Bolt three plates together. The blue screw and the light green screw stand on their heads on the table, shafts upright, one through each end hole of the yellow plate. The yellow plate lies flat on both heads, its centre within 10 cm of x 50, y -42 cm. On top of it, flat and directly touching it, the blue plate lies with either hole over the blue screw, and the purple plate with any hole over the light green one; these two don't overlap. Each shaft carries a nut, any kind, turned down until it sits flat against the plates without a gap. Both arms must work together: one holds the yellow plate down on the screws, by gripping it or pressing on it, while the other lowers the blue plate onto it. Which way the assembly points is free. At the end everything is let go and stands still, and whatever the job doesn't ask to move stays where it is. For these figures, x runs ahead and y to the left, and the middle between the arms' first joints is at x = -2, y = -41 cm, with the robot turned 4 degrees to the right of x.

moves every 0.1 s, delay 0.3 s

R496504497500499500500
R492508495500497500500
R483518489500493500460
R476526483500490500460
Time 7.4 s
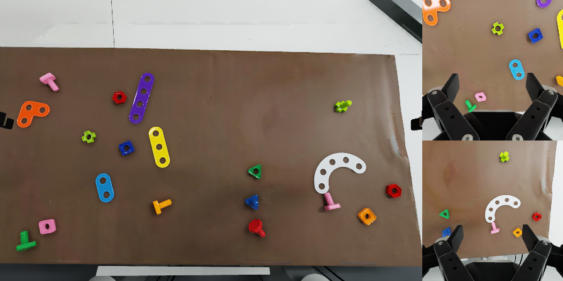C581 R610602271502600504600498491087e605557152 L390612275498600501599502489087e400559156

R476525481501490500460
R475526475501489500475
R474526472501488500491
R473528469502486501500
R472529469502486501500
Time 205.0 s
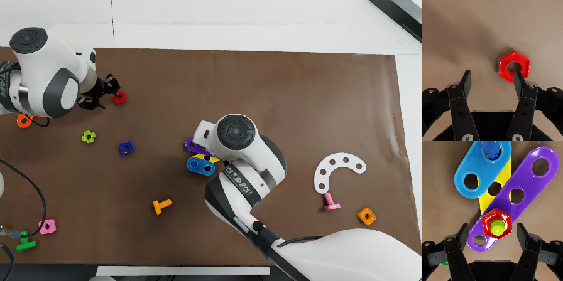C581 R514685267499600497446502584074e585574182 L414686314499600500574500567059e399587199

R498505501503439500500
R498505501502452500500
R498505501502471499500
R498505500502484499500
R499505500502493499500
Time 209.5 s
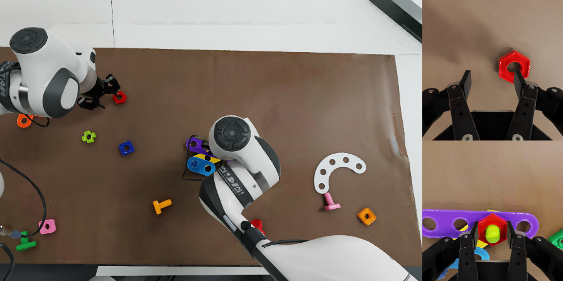C581 R515687269502600502586500448044e576574177 L414686314499600500574500567059e399587199

R496502494499577503490
R496502495499577503490
R496502495499577503490
R496502496499563503490
R496502497499550503490
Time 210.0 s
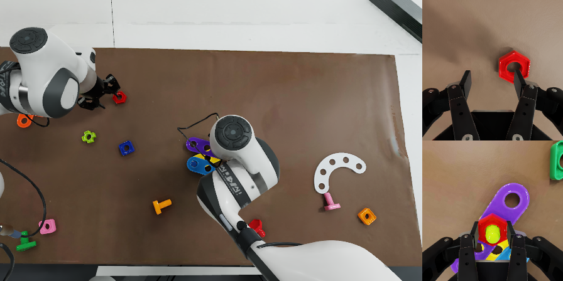C581 R515687268503600502510501401044e574574175 L414686314499600500574500567059e399587199

R496501498500530503490
R496501499500516503490
R496501499499507503490
R496501499499504503490
R496501499499502503490
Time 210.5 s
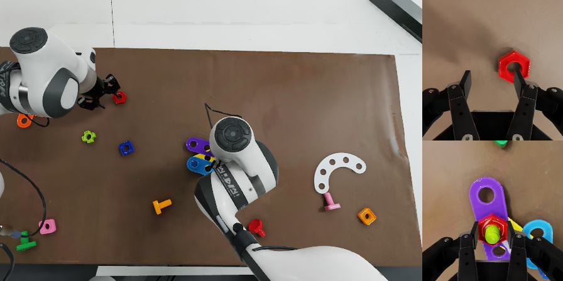C581 R515687268503600501451502413044e571574173 L414686314499600500574500567059e399587199

R496501499
R496501499
R497501499
R497501499
R497501499
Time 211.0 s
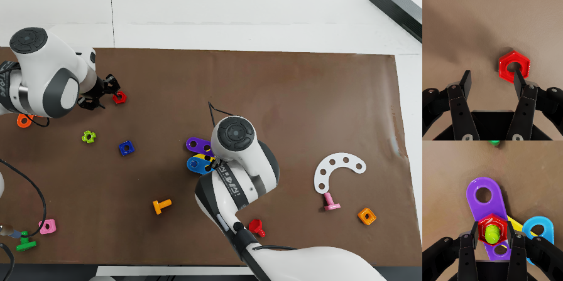C581 R514687268501600500448501415044e571574173 L414686314499600500574500567059e399587199

R498501499
R498501499
hold
hold
hold
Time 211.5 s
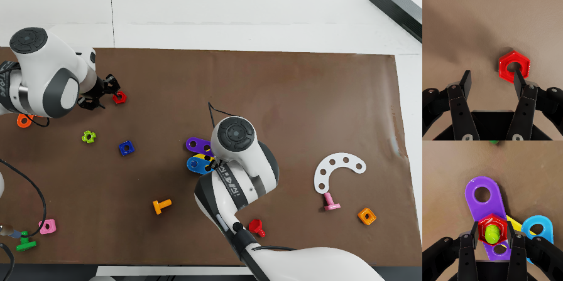C581 R514687267501600500448501414044e571574173 L414686314499600500574500567059e399587199

hold
R500501500500500500530
R500501500500500500530
R500501500500500500530
R500501500500500500524
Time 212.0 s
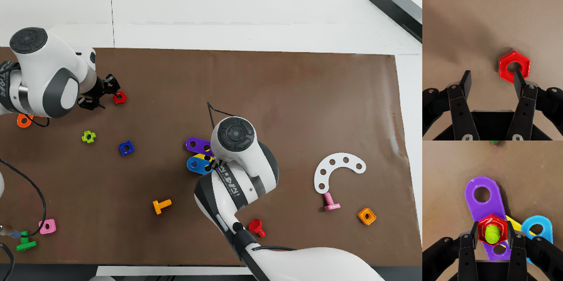C581 R514687267501600500449500414047e571574173 L414686314499600500574500567059e399587199

R501498501500500500511
R502495502
R502494502
R502494502
R502494502
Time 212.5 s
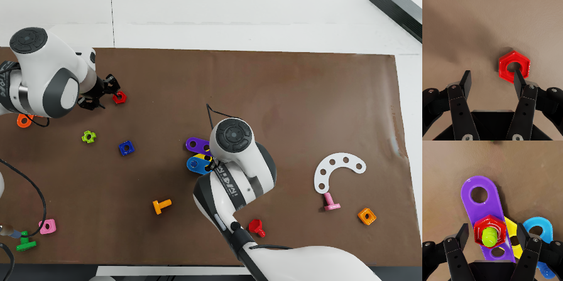C581 R513689267501600500449500414074e570574173 L414686314499600500574500567059e399587199

R502495501
R502496500
R501497498
R501498497500478500500
R501498497499455500500
R502499497500439499500
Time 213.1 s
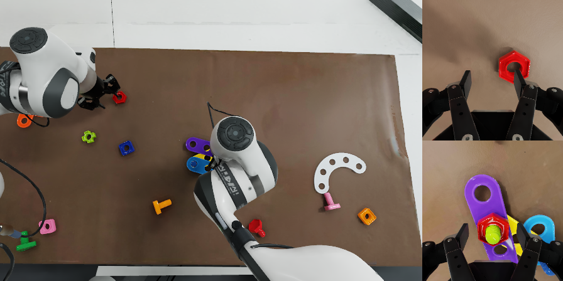C581 R513688268500600500449501414074e571574173 L414686314499600500574500567059e399587199

R504499499500432499500
R505499500501429498500
R505499500501428498500
R504499500502428497500
R504499500502428497500
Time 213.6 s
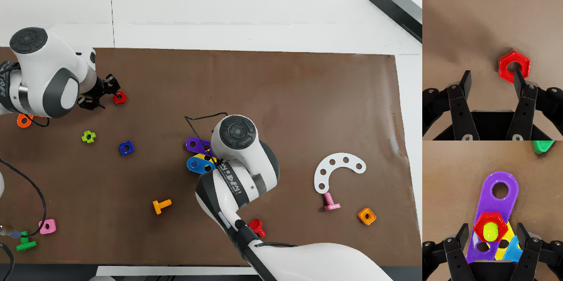C581 R513687267498600499520500402074e573574175 L414686314499600500574500567059e399587199

R504500500502427497500
R504500500502427497500
R504500501502427498500
R504500501502428498500
R504500502502428498500
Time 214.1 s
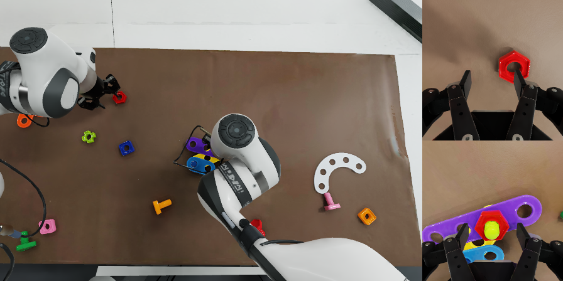C581 R513687267498600499595502470074e576574177 L414686314499600500574500567059e399587199

R504501502502427497500
R504501502502427497500
R503502502502427498500
R503503502502428498500
R504504502502428498500
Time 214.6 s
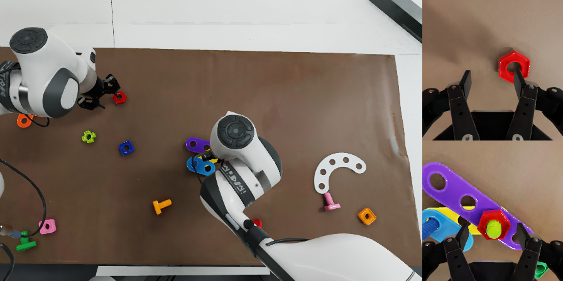C581 R513686267498600499584503555074e579574179 L414686314499600500574500567059e399587199

R504505501502428498500
R504506501502427498500
R504508500502427498500
R504509501502427498500
R503509501502428498500
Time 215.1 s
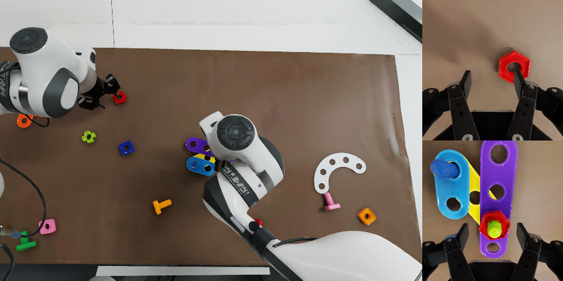C581 R513685267498600498492501600074e583573180 L414686314499600500574500567059e399587199

R502510501502428498500
R501511502502428498500
R501511502501427498500
R501511502501440498500
R501511502501452499500
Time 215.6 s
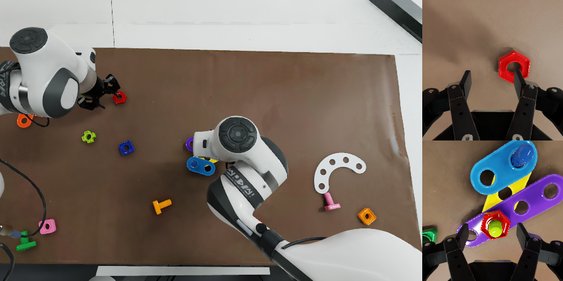C581 R514684267499600499418500557074e586573182 L414686314499600500574500567059e399587199

R501511502501471498500
R501510502501485498500
R501510501501494498500
R501510501500497498500
R502510502
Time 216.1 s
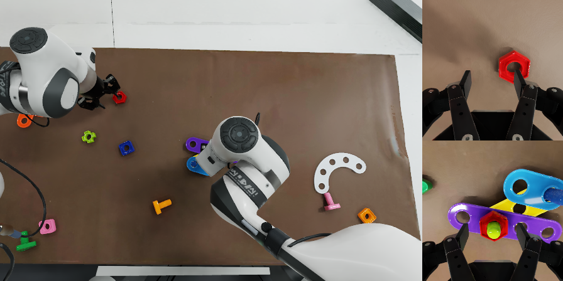C581 R513684267499600499400499503074e589574184 L414686314499600500574500567059e399587199

R502510502
R501509502
R500506502
R499502502
R498499503
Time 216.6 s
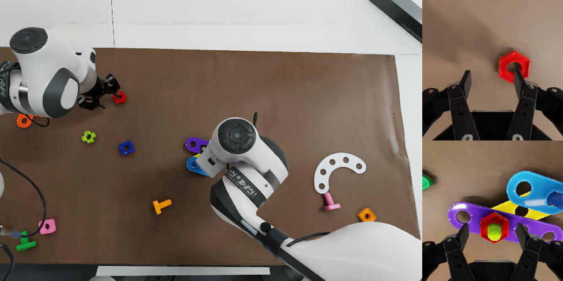C581 R514687267501600499400501499074e589574184 L414686314499600500574500567059e399587199

R498498503
R498498502
hold
hold
hold
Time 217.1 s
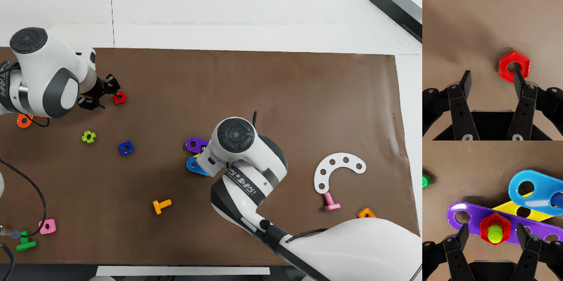C581 R514687268500600499400500499074e589575185 L414686314499600500574500567059e399587199

hold
hold
R500500499500501500460
R500500499500502500460
R500500499500502500460
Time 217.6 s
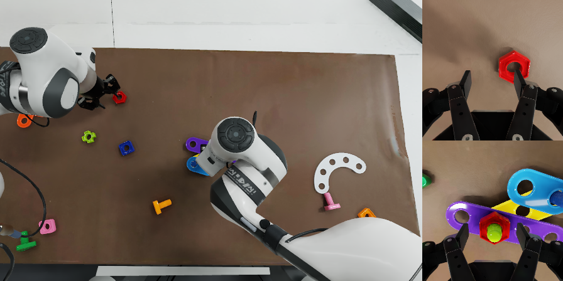C581 R514687268500600499400500500074e589575185 L414686314499600500574500567059e399587199

R500500499500501500460
R500500499500500500460
R501500499500500500460
R501501499500508500460
R501502499500516500490
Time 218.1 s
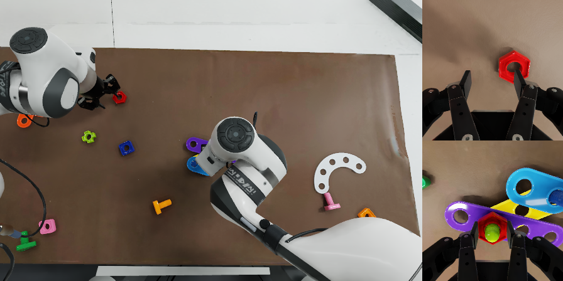C581 R514687268500600499400500502044e589575185 L414686314499600500574500567059e399587199

R501502499500537500490
R501502499500555500490
R501502499500568500490
R501502498500573501490
R502502498500575501490
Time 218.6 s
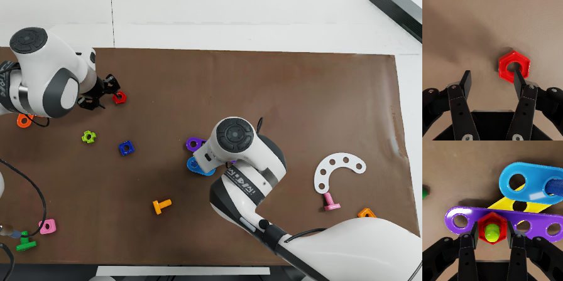C581 R513687268501600500409501542044e587575185 L414686314499600500574500567059e399587199

R502502498500576502490
R503502498500577502490
R503502498500577502490
R503502498500577503490
R503502497500577503490
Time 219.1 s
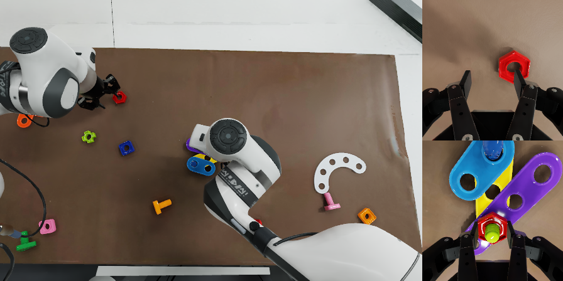C581 R513687268502600501476500597044e583575183 L414686314499600500574500567059e399587199

R503502497499577503490
R503502497499577503490
R503502497499577503490
R503502497499577502490
R503502496499577502490
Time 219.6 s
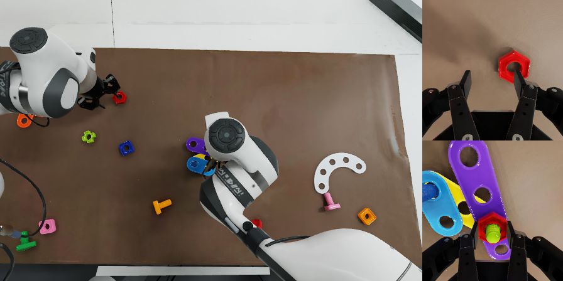C581 R513687268502600501570498571044e579575180 L414686314499600500574500567059e399587199

R503502496499577503490
R502502496499577503490
R502502496499577503490
R502502496500577503490
R501502496500577503490
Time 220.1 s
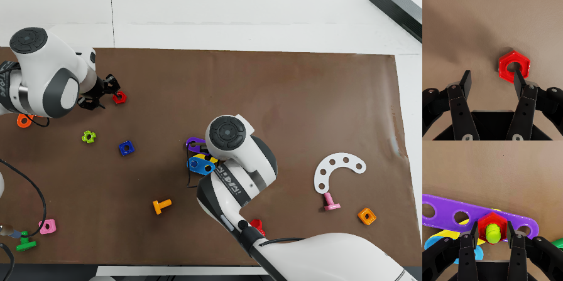C581 R513688268502600501594498467044e576575178 L414686314499600500574500567059e399587199

R501502496500577503490
R501502496500577503490
R501502497500577504490
R501502497501577504490
R501502498501563504490
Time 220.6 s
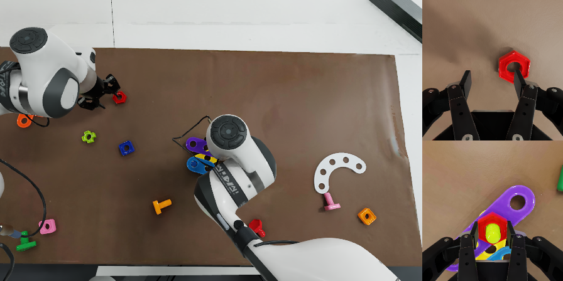C581 R513688268503600501531500405044e573575176 L414686314499600500574500567059e399587199

R501502499501550504490
R501502499500531504490
R501502499500517504490
R501502500500508504490
R501502500500505504490
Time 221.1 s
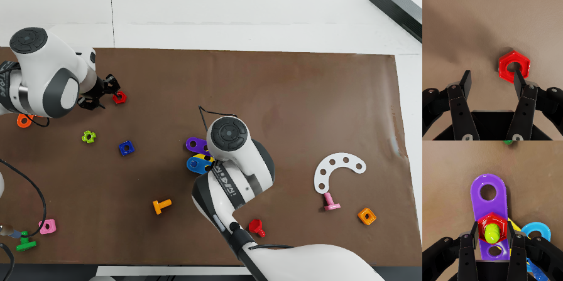C581 R513688267504600500456502410044e571575174 L414686314499600500574500567059e399587199

R501502500500503504490
R501502500500503503490
R501502500501502503490
R501502500
R501502500
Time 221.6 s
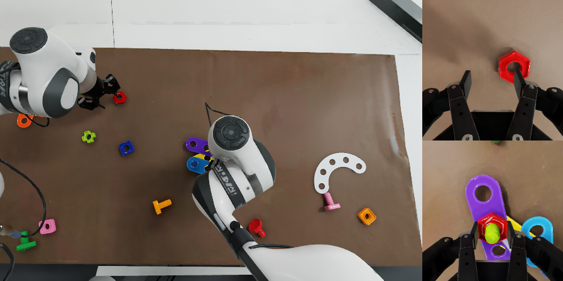C581 R513688267502600499450500414044e570574174 L414686314499600500574500567059e399587199

R501502500
R501502500
R501502500
R501502499
R501502500501500501530
R501502500501500501530
R501502500501500501530
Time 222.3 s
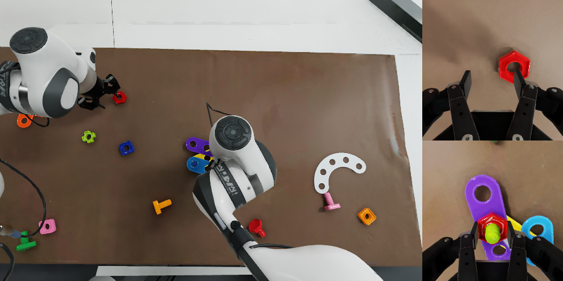C581 R513688267502600499449500414044e570574173 L414686314499600500574500567059e399587199

R501501499501500501524
R500498499500500501511
R498496499
R498495499
R499495500
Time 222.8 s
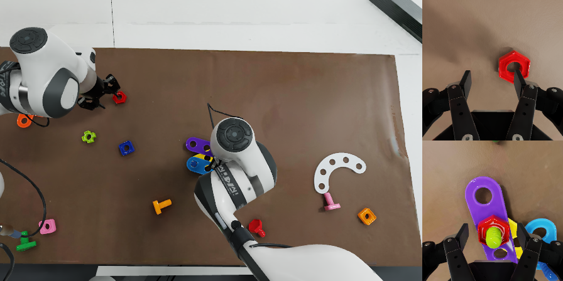C581 R514690267501600500449501414074e570574173 L414686314499600500574500567059e399587199

R499495500
R499495500
R500496500
R500497499
R501498499499476500500
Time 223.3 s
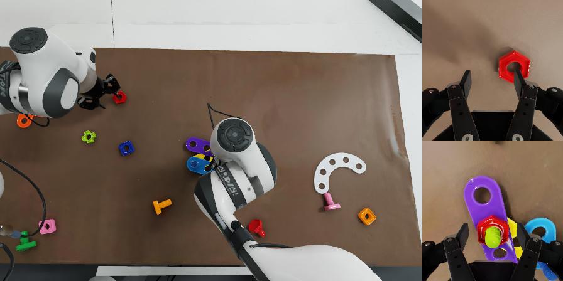C581 R514689267501600500449501414074e570574173 L414686314499600500574500567059e399587199

R501499499499454500500
R501500499499438500500
R502500499500432499500
R503500500500429499500
R504499501501428498500
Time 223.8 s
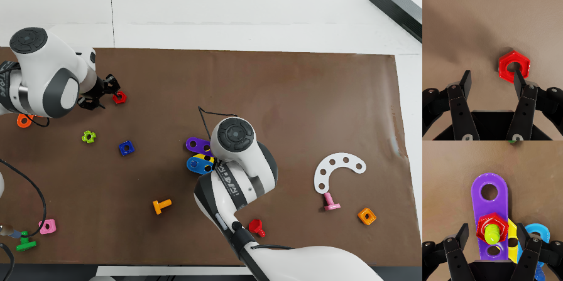C581 R513688267499600500483500401074e571574173 L414686314499600500574500567059e399587199

R504499502501427498500
R505499502502427498500
R505499502502427498500
R505499502502427497500
R505499503502427497500
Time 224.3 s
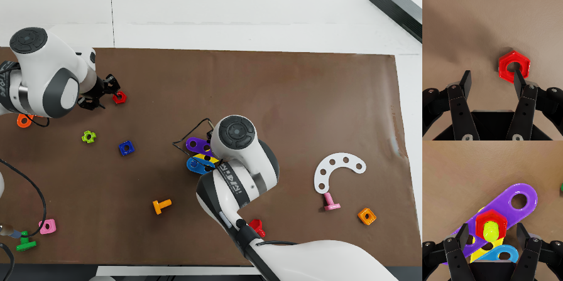C581 R512688266497600499571501429074e574574176 L414686314499600500574500567059e399587199

R504499503502427498500
R504499503502427498500
R504500503502427498500
R504500504502427498500
R504500504502427498500
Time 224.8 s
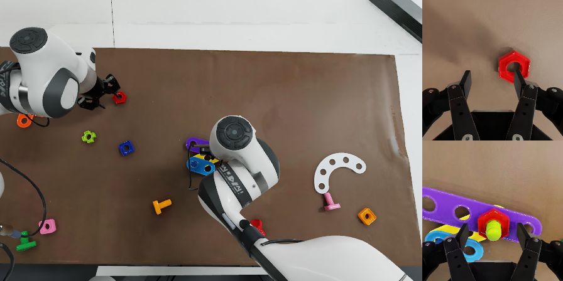C581 R513688266498600499598503519074e577574178 L414686314499600500574500567059e399587199

R504501504502427498500
R504502503502427498500
R504503503502427498500
R505504503502427498500
R505506503502427498500
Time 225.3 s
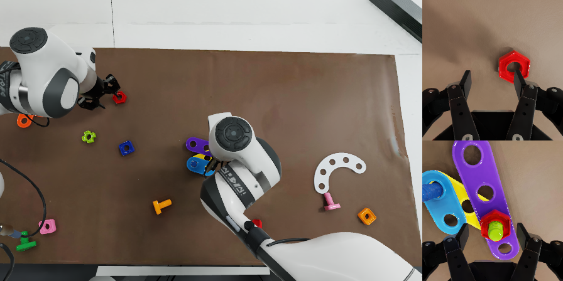C581 R513687267498600499530502596074e581574180 L414686314499600500574500567059e399587199

R504506503502427499500
R503507503502427499500
R502507504502428499500
R502507505502428499500
R501507505502427499500
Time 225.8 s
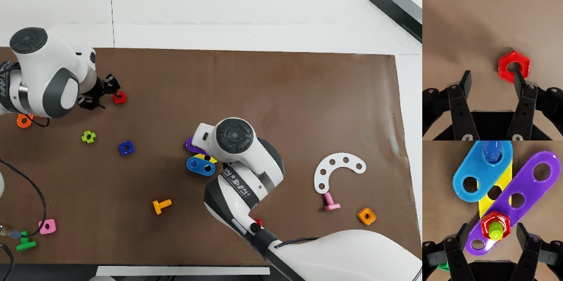C581 R513686266499600498437501578074e584573181 L414686314499600500574500567059e399587199

R501507505501439499500
R501507505501452499500
R502507505501471499500
R501506505501485499500
R501506505501493499500
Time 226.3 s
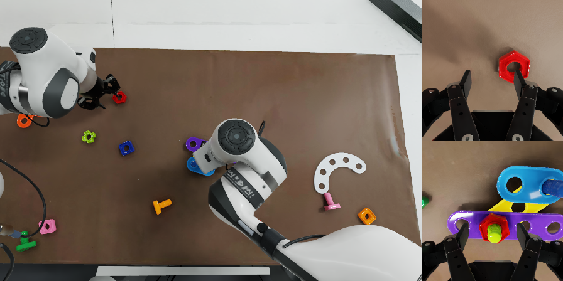C581 R513686266499600499400500508074e588574183 L414686314499600500574500567059e399587199

R501505505501497499500
R502505506
R502505506
R502505505
R500504504
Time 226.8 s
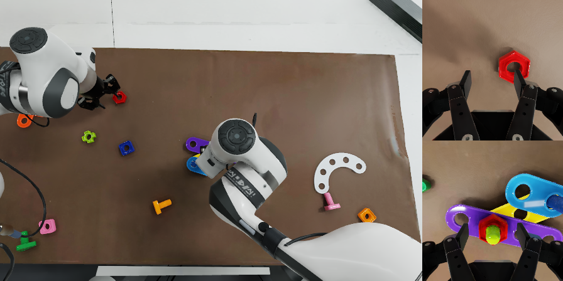C581 R514687266500600499400500499074e589574184 L414686314499600500574500567059e399587199

R499502503
R497500503
R497498502
R498498501
hold
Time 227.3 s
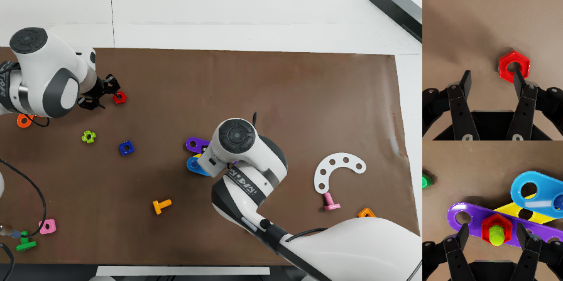C581 R514688267500600499400500498074e589575185 L414686314499600500574500567059e399587199

hold
hold
hold
R500500499500500499460
R500500499500501499460
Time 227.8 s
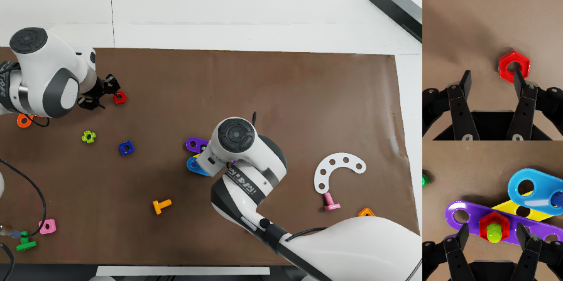C581 R514688268500600499400500499074e589575186 L414686314499600500574500567059e399587199

R500500499500501500460
R500500500500501500460
R501500500500501500460
R501500500500501500460
R501501500500508500460
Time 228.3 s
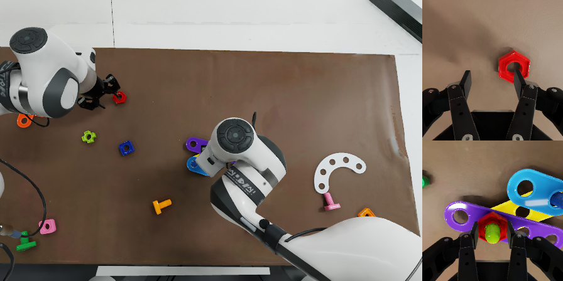C581 R513688267500600499400500500044e589575186 L414686314499600500574500567059e399587199

R501502500500516500490
R501502500500535500490
R501503500500551500490
R501503499500561500490
R502503499500566501490
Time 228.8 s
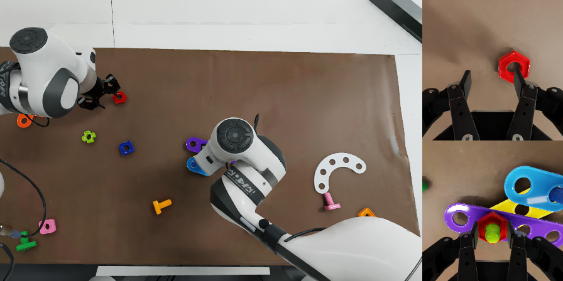C581 R513688268501600500403501523044e588575185 L414686314499600500574500567059e399587199

R502503498500556502490
R502503498499546502490
R503503497499529503490
R502502497499516503490
R502502497499508503490
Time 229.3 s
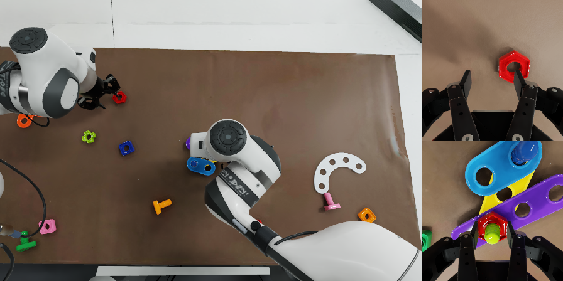C581 R513688268503600501439501579044e585575184 L414686314499600500574500567059e399587199

R502502497499504503490
R502502497499503503490
R502502497499502503490
R502502497
R502502497
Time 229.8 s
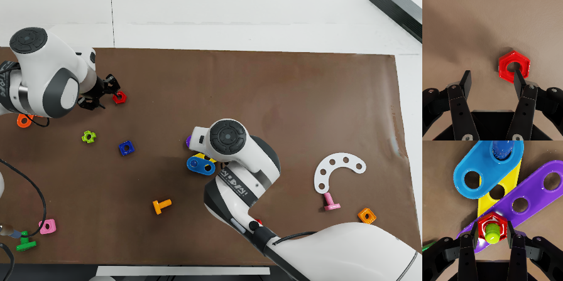C581 R513688268502600500450501586044e584575183 L414686314499600500574500567059e399587199

R502503496
R502503496
R502503496
R502503497
R502503497
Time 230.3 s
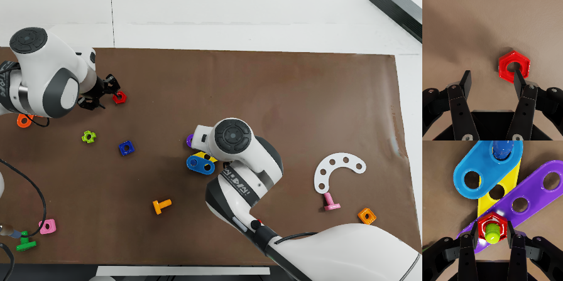C581 R513688268500600501452499587044e584575183 L414686314499600500574500567059e399587199

R502503497
R502503497498523499490
R502503497498547499490
R501503496498566499490
R500504495498574499490
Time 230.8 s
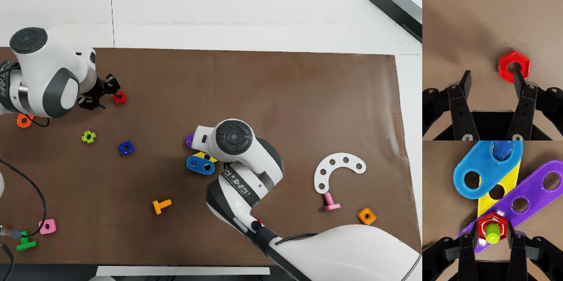C581 R513688268499600501455499589044e584574182 L414686314499600500574500567059e399587199

R499504494498566499490
R498504493498555499490
R497504493497535499490
R497504493497519499490
R496504493497509499490
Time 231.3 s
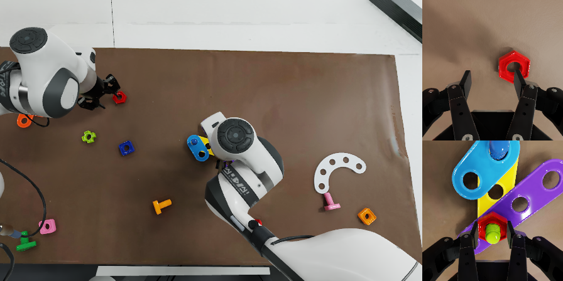C581 R515688269499600502535498593044e581574180 L414686314499600500574500567059e399587199

R496504492497505499490
R495504492497503499490
R495504492497503499490
R495504492497502499490
R495504493497501499490
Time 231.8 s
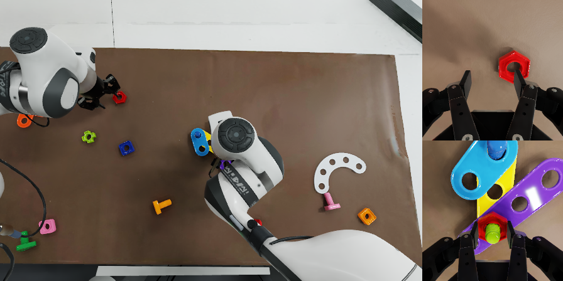C581 R515688269499600502549499587044e581574180 L414686314499600500574500567059e399587199

R495504493
R495504493
R495504493
R495504493
R495504493
R495502493
R495501493
R495501493498501499530
R495501493498501499530
R495501493498501499530
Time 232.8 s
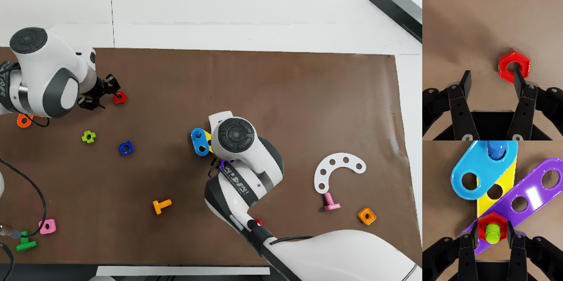C581 R515688269499600502550499587044e581574180 L414686314499600500574500567059e399587199

R495500495498501499524
R494496500499501500511
R495495503
R495494505
R496495504
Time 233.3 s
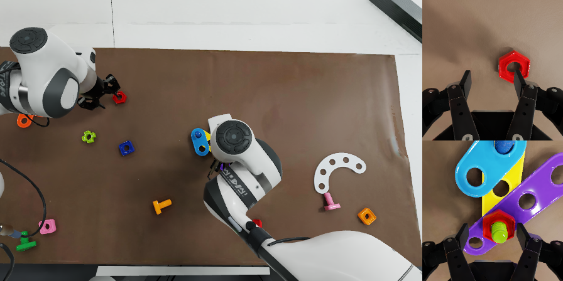C581 R515689266500600500550500586074e580574180 L414686314499600500574500567059e399587199

R497497503
R498500502
R499502501
R500503501
R500502501
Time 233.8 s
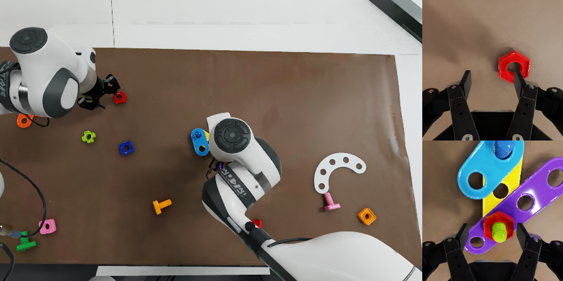C581 R514687267500600500551500586074e580574180 L414686314499600500574500567059e399587199

hold
hold
hold
hold
hold
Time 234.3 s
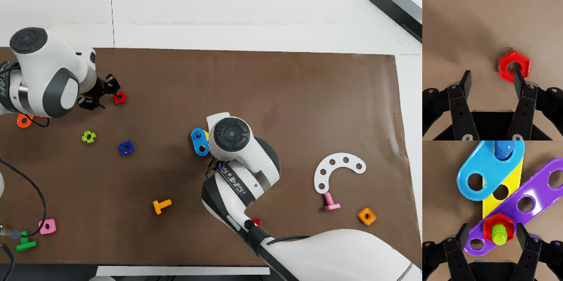C581 R514688267500600499551501586074e580574180 L414686314499600500574500567059e399587199

R501494500
R501488500
R504474499
R508461497
R510461496
R522461492
R532465489
R539469486
